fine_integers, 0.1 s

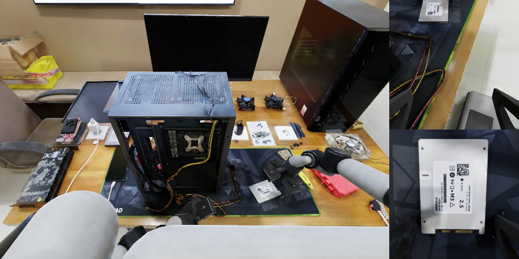R 422 -242 18, -13 32 -94, 93 36 0, 89. L 277 4 64, 30 -79 -54, -94 -35 0, 89. Base. Camera 64 57 689, 70 0 -72, 1 -100 0
42234,-24159,1764,-15995,-23430,-2785,8851,27729,352,6358,19423,-13497,10605,8887,0,0,0

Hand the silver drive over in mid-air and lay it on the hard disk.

42234,-24159,1764,-15995,-23430,-2785,8608,27738,354,6362,19424,-13485,10596,8887,0,-1,1
